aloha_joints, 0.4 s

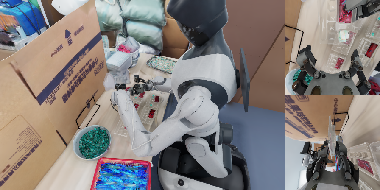R joints -94 -95 101 -93 -6 -9 44, 451 -134 124, 84 54 -6, -5 -4 -100, 15. L joints 44 -69 -37 -89 50 -23 -59, 448 -14 126, 25 -52 -82, -94 -34 -7, 117. Camera 75 693 1027, 21 -66 -72, -95 -30 -1
[0.766, -1.208, -0.648, -1.552, 0.878, -0.403, -1.031, 0.97, -1.644, -1.656, 1.763, -1.621, -0.102, -0.152, 0.765, 0.13]

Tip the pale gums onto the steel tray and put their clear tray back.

[0.766, -1.208, -0.648, -1.552, 0.878, -0.402, -1.032, 0.97, -1.839, -1.675, 1.923, -1.882, -0.131, -0.095, 0.636, 0.11]
